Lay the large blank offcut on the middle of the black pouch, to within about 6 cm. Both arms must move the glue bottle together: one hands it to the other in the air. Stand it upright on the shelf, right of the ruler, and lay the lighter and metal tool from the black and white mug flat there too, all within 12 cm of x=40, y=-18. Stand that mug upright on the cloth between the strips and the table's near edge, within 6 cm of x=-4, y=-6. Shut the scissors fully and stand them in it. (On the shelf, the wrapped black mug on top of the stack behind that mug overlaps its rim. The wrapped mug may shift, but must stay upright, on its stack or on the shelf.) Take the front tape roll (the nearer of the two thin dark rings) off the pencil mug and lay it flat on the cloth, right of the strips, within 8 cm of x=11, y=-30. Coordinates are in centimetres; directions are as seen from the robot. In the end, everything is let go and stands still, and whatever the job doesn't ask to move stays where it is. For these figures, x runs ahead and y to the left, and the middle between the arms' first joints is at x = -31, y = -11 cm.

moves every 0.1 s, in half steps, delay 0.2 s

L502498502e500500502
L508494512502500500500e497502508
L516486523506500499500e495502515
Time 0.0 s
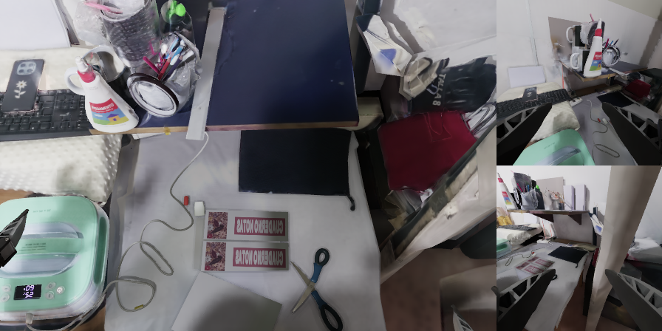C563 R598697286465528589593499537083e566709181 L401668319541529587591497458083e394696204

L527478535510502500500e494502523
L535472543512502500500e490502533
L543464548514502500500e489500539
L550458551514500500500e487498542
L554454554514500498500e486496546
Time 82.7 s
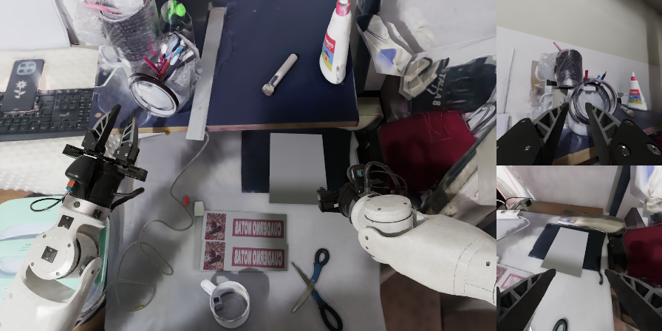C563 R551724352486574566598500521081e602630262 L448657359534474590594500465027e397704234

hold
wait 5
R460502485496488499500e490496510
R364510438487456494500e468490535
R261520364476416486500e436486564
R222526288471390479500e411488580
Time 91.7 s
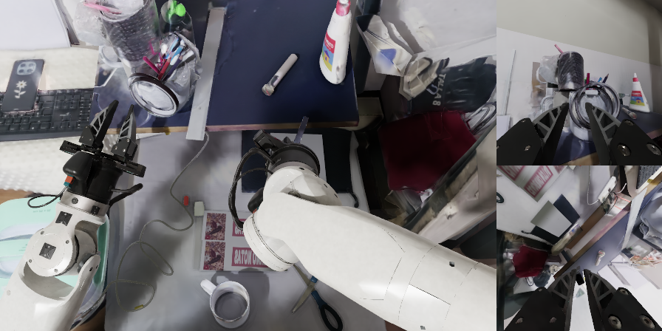C563 R522662347510563577427452549014e566590248 L448656360533474591594500466027e396703235

R527532614523470435490e402526562
R507530592518466440490e412530554
R495526566512470451490e431530539
R494520537505482468490e458520523
R498510514502492488490e482510509
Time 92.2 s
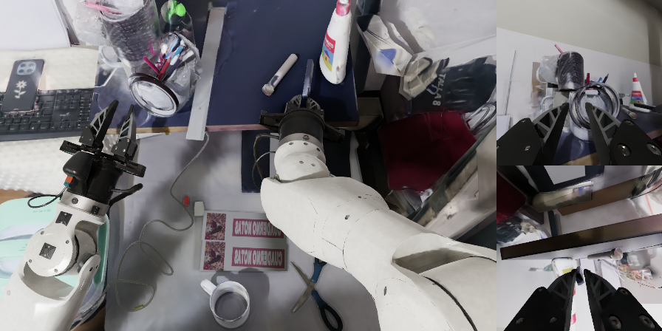C563 R528668375514535593402491518013e544594261 L448656360533474591594500466027e396703235

R497504504
hold
hold
hold
R498504498
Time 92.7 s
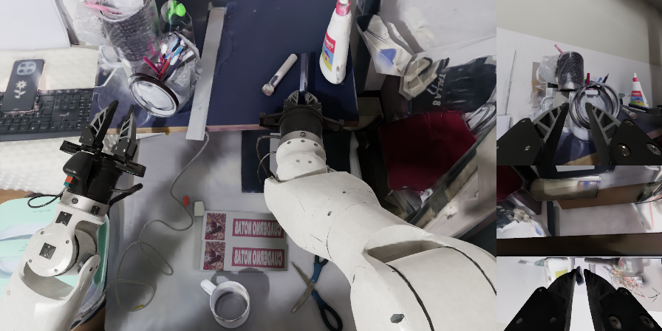C563 R527669379511532594401500512013e539596264 L448656360533474591594500466027e396703235

R498506498
R500514500
R500518500
R500518498
R498516498
R500516498
R500514498
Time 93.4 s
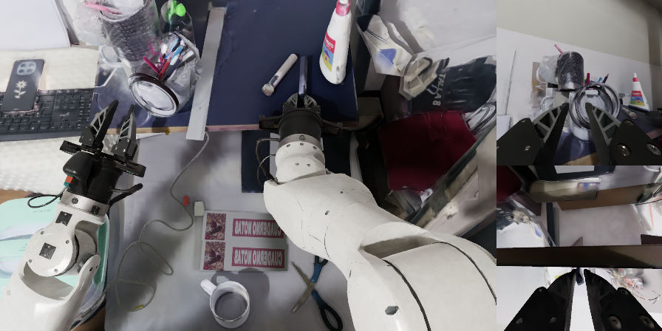C563 R527672379511532594401500512013e539597265 L448656360533474591594500466027e396703235

R500508498498500500515
R500504498500500500515
R500502500500500500513
hold
hold
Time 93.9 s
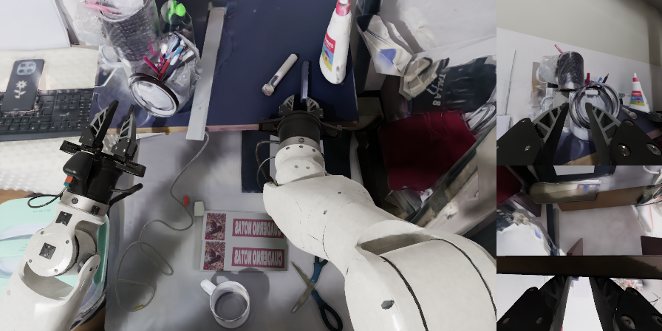C563 R527674379511532594401500512026e539598266 L448656360533474591594500466027e396703235

hold
hold
R499492492
R499482484
R496460465500502500524
R492446452500502500524
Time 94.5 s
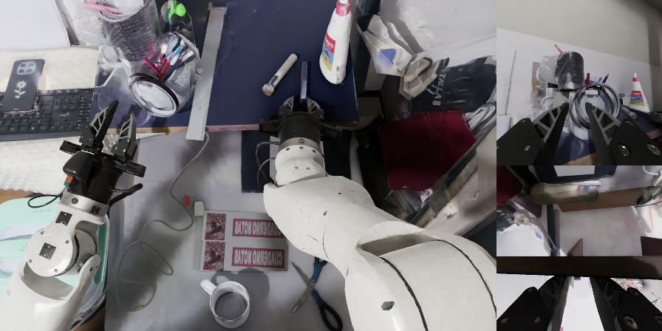C563 R527673378511533594401500512028e539597265 L448656360533474591594500466027e396703235

R489436443502500500534
R490434441502500500522
R490436441500498500522
R489438443500498500512
R493452458502500500506
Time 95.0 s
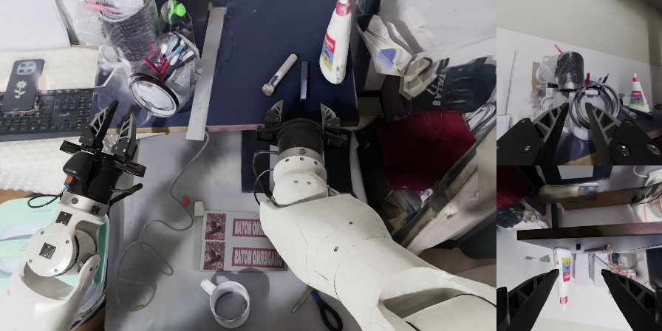C563 R526661365512533594401500513073e540589251 L448656360533474591594500466027e396703235

R493466472
R496484485
R499492494
hold
hold
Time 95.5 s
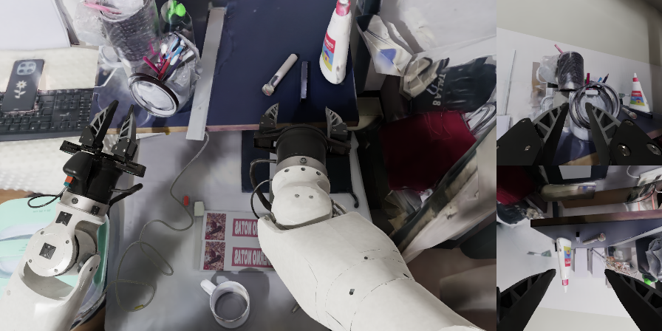C563 R524652358512533594401500513081e543585241 L448656360533474591594500466027e396703235

hold
R504514499495502505500e507500505
R521556497481508515500e524506524
R538616492460516530500e546514552
R552672480444526545500e566528576
R550712456429534557500e582546593
R539740424420538566500e595566599
